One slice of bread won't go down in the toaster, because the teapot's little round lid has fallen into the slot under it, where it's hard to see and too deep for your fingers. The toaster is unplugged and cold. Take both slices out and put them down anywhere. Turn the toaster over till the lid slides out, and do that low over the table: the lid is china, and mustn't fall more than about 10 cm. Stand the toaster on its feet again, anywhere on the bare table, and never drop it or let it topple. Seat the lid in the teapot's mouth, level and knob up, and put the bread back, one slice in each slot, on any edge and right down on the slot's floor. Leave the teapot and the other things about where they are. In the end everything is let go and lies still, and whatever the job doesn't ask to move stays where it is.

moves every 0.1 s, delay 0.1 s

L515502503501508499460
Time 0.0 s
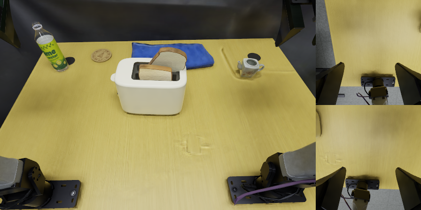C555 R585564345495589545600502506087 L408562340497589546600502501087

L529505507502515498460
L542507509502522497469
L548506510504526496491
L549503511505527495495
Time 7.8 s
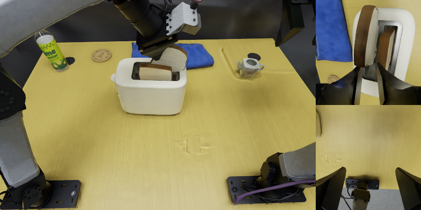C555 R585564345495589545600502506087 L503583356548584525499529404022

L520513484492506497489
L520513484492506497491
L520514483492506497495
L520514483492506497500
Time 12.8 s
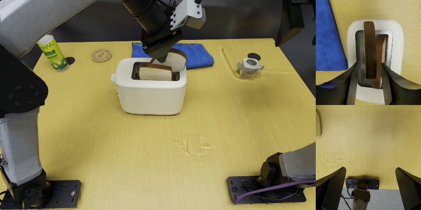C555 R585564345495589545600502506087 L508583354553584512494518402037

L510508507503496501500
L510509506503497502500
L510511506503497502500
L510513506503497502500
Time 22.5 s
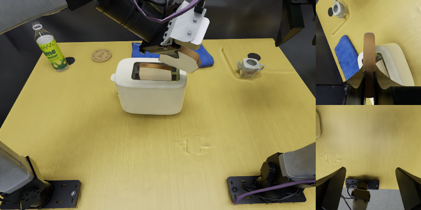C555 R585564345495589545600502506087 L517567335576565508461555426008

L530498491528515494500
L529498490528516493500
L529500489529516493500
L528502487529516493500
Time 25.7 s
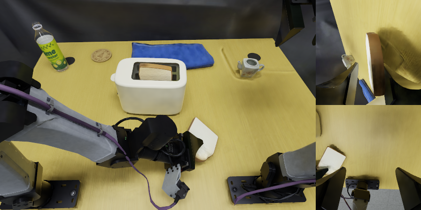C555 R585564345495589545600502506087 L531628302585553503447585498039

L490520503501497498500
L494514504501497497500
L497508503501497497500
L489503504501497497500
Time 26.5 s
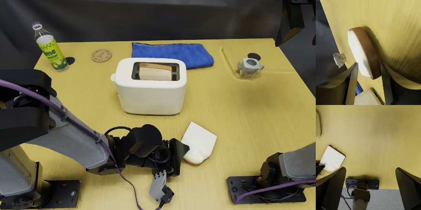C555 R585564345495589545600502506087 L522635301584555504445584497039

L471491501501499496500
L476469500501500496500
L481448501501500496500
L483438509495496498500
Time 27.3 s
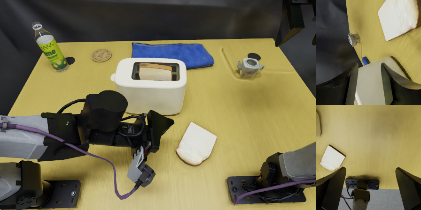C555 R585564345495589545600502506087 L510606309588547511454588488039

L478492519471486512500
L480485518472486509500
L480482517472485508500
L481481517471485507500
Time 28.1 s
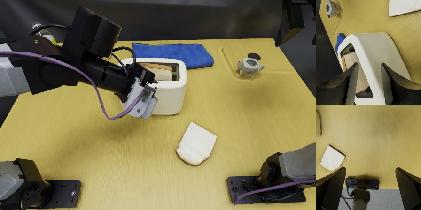C555 R585564345495589545600502506087 L500588328578561513458567438039

L483491515470485507500
L483493514470485507500
L483494514469485507500
L483496514469485507500
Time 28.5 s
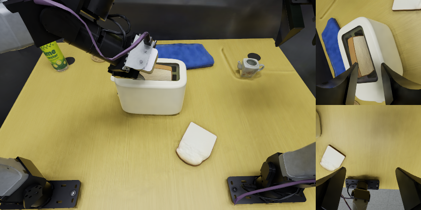C555 R585564345495589545600502506087 L495579339573567511469547417039

L483499513469485507500
L487505503475490506500
L489508501476491505500
L490509500477491505500
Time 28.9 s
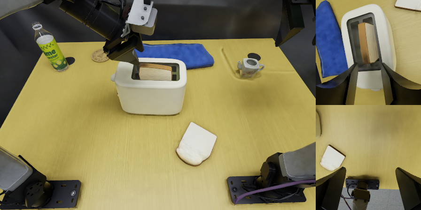C555 R585564345495589545600502506087 L491576345570571508478531408039

L491506506478490504500
L493508503482492503500
L494510500483493503500
L495510499484494503500
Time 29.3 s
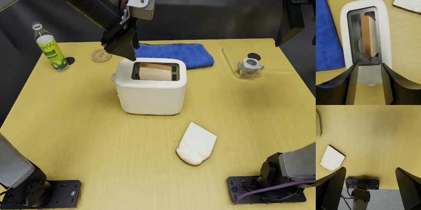C555 R585564345495589545600502506087 L488575348568573504486518403039

L496509502485494503500
L496510503485494503500
L496510502485494503500
L496511502485494502500
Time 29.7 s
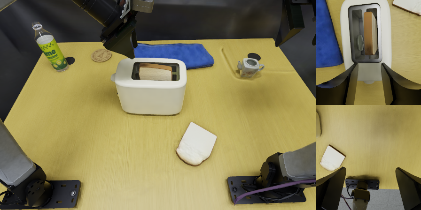C555 R585564345495589545600502506087 L487575351567574502490512401039

L496510500487495502500
L498510497489497502500
L500509496491498501500
L501509495492499501500
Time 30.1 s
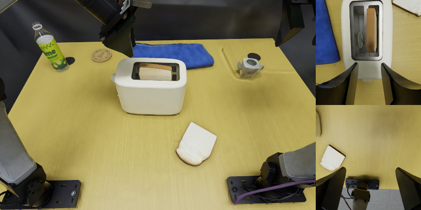C555 R585564345495589545600502506087 L486576352566575501494507400039

L501509496492499501500
L501509496492499501500
L501509497492499501500
L501509497493499501500
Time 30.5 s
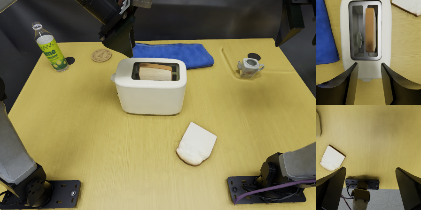C555 R585564345495589545600502506087 L486575352566575500494506400039

L501510497493499501500
L501510497493499501500
L501510497493499501500
L501510497493499501500
L501510497493499501500
L501510497493499501500
L501509498493499501500
L500506498495499501500
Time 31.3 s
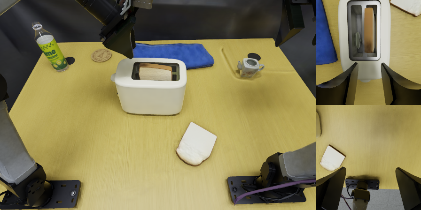C555 R585564345495589545600502506087 L486577352566575498494503400039

L500502499
L500498499
L500498499
L500498499
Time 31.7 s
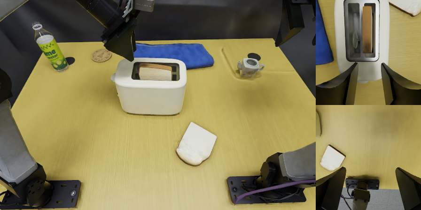C555 R585564345495589545600502506087 L486579351565576496495500400039

L500497500
L500497500
L500498499
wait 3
L508512501501500504500
L515524503502500508500
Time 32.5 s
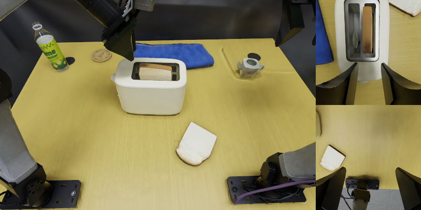C555 R585564345495589545600502506087 L486578351565576496495500400039

L515527504502500509500
L518536506502499511500
L517539509503498511500
L516536509504498509500
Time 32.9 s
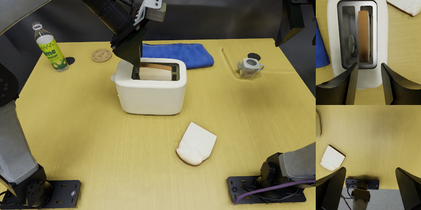C555 R585564345495589545600502506087 L492585350560580494494497400039

L515532509504498507500
L513527508505498505500
L513525508505498504500
L510520508505499503500
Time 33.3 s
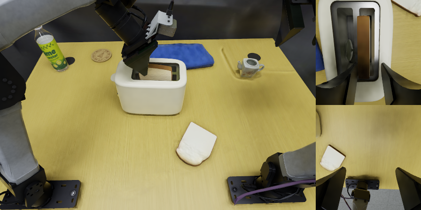C555 R585564345495589545600502506087 L495593350556582494495496400039

L507513508505499502500
L504509508505499502494
L502509507504499503494
L501509506504499503488
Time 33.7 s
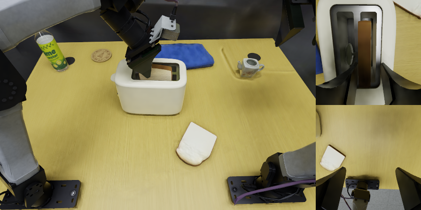C555 R585564345495589545600502506087 L497594350557582495495497400034

L501509506504499503488
L501509505504500503488
L501508505504500503488
L501508505504500503488
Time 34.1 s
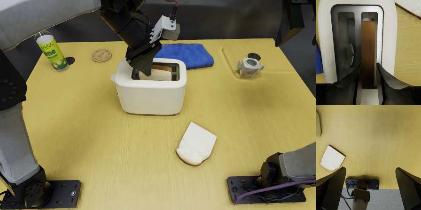C555 R585564345495589545600502506087 L497594350557582495495497400019

L501508505504500503491
L501508504503500503495
L501508504503500503500
L501508504503500503500
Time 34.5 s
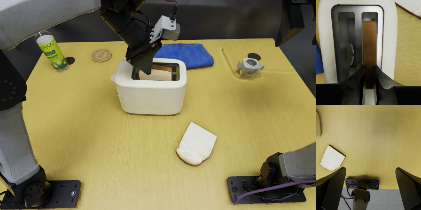C555 R585564345495589545600502506087 L497594350557582496495498400010

L501508504503500503500
L501508504503500503500
L501508504503500503500
L500507504503500503500
L498496503502500500500
L495487502501500497500
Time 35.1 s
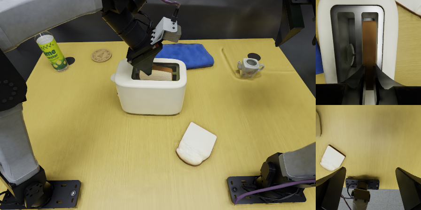C555 R585564345495589545600502506087 L497595350556583496495499400010

L492470502501500492500
L489454501500500488500
L487436501500500484500
L487425497501501481500
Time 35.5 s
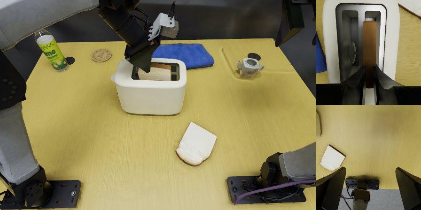C555 R585564345495589545600502506087 L496591352559581496497498400010

L488421495501502479500
L488421493502503478500
L491438492502503482500
L495459491502504488500
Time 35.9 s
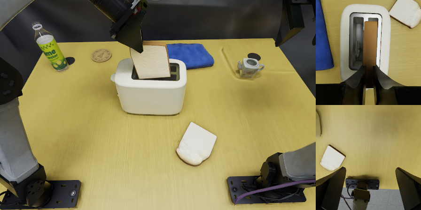C555 R585564345495589545600502506087 L492573353570571497499497400010

L499477491501504492500
L500481490501504494500
L500483491501503494500
L499483492501503495500
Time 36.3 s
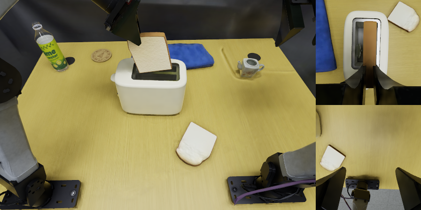C555 R585564345495589545600502506087 L491569353573568497498498400010

L499483492501503495500
L499483492501503495500
L499483492501503495500
L500483493501502495500
L499486494501502495500
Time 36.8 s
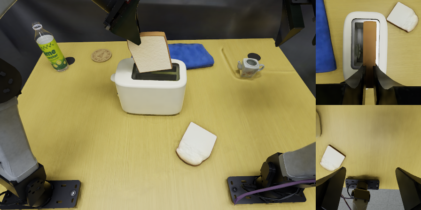C555 R585564345495589545600502506087 L492568353574567497497498400010

L499488494501502496500
L499489494501501496500
L498489495500501497500
L498489494500501497500
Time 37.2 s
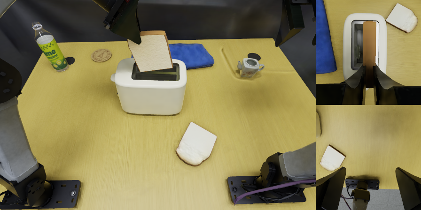C555 R585564345495589545600502506087 L492568353574567497497498400010

L498489494500501497500
L498489495501501496500
L498489495501501496500
L498489495500501497500
L498490494500501497500
L498489494500501497500
L498489495501501497500
L498489495501501497500
L498489495501501497500
L498489495501501497500
L492491481504501498495
L486493468507502499495
L481494458510502500495
L489489474513501498507
L491494479515501500500
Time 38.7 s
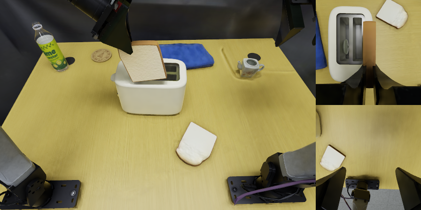C555 R585564345495589545600502506087 L485566339575567497496500400010

L492504479515501502500
L489511472516501505500
L492505482515500504500
L493504483518500503500
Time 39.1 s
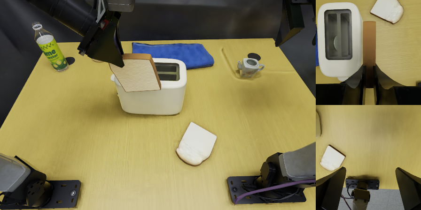C555 R585564345495589545600502506087 L482568328573569500493508401010

L493510483520499504500
L492516479520499506500
L496516480524499506500
L499518485528497506500
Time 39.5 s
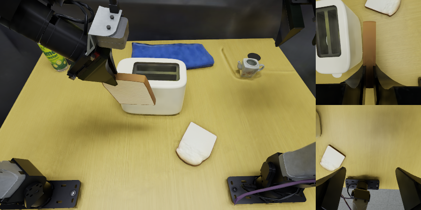C555 R585564345495589545600502506087 L480573317570571507486523404010

L500515496522495504500
L503516503524493504500
L508517509527492503500
L513526504529494504500
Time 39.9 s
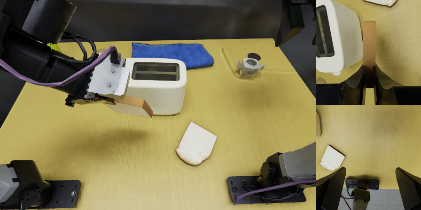C555 R585564345495589545600502506087 L480580310565574516481537409010

L514524507531494503500
L518520516533492501500
L521519519534491500500
L523518520534491498500
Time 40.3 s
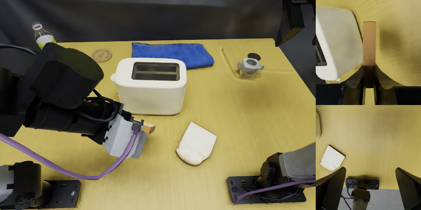C555 R585564345495589545600502506087 L483594304559576528469554422010

L524518519534492498500
L525518518535492498500
L526517517535493498500
L524517516533494496500
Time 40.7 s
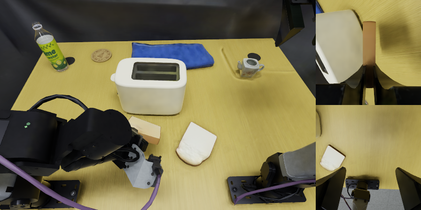C555 R585564345495589545600502506087 L489607303554570546462569439010

L521517515530494494500
L515503514523494492500
L512503512517494490500
L509505511513494488500
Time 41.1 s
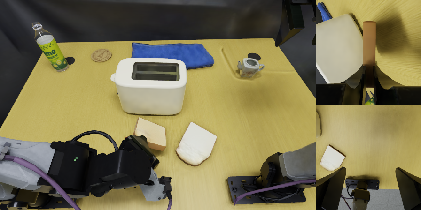C555 R585564345495589545600502506087 L494618305552562558457578455010

L504512509510494491500
L501511507509495493500
L500503506506495494500
L498500504505496495500
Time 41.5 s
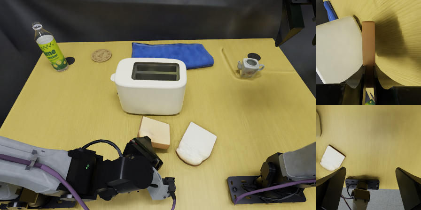C555 R585564345495589545600502506087 L496623306554555564463584459010

L494504501504497497530
L492510499504497498530
L490513497504497498520
L491512496504496497500
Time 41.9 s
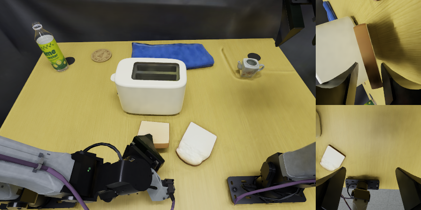C555 R585564345495589545600502506087 L496626305554556563461583460039

L491510497504495495500
L491509498504494494500
L490509499505493494500
L490508499505493493500
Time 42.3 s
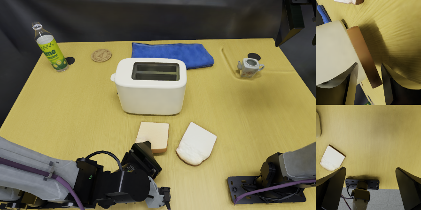C555 R585564345495589545600502506087 L494633302554557562459582460039

L492502502505493493500
L493496505505493493500
L487492498504493493500
L480493490505494494500
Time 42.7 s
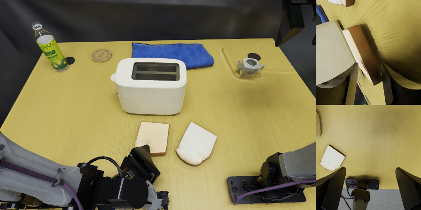C555 R585564345495589545600502506087 L493635301555556562460583460039

L473493483505494495500
L469491484505493496500
L469470491504491497500
L470450497504490497500
